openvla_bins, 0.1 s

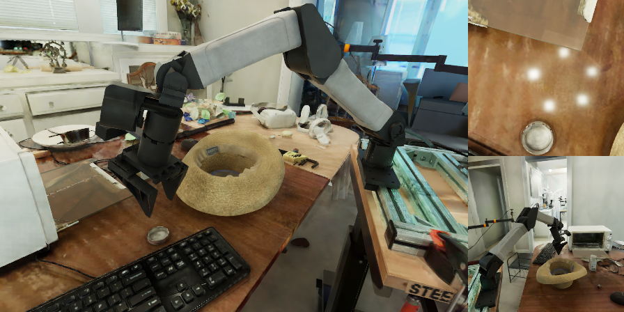R -147 95 515, -38 77 51, 42 -35 83, 63. Camera 389, 5 -91 -41

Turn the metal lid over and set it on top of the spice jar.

128 130 128 127 129 128 217
